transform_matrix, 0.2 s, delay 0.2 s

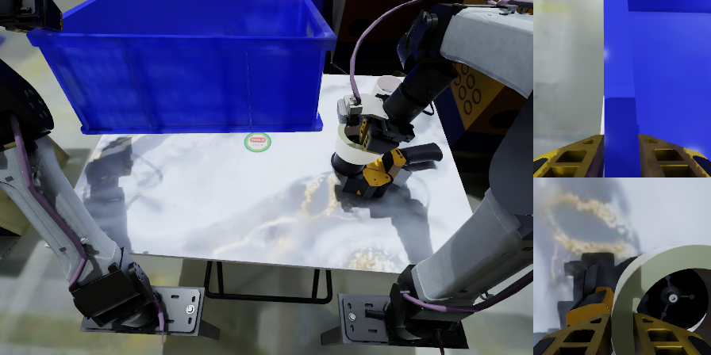R 305 -184 130, -2 31 -95, 100 3 -2, 13. L 444 436 285, 53 -2 -85, 6 -100 6, 21. Camera -61 -1 562, 54 3 -84, 4 -100 -1
right matrix: -0.019 1.000 -0.025 0.305 0.950 0.026 0.312 -0.184 0.313 -0.018 -0.950 0.130; gripper: 0.013
left matrix: 0.845 0.060 0.532 0.444 0.081 -0.997 -0.016 0.436 0.529 0.057 -0.847 0.285; gripper: 0.021

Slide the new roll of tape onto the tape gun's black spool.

right matrix: -0.046 0.999 -0.001 0.307 0.949 0.044 0.313 -0.186 0.312 0.014 -0.950 0.131; gripper: 0.000
left matrix: 0.844 0.060 0.533 0.444 0.081 -0.997 -0.016 0.436 0.530 0.056 -0.846 0.285; gripper: 0.000
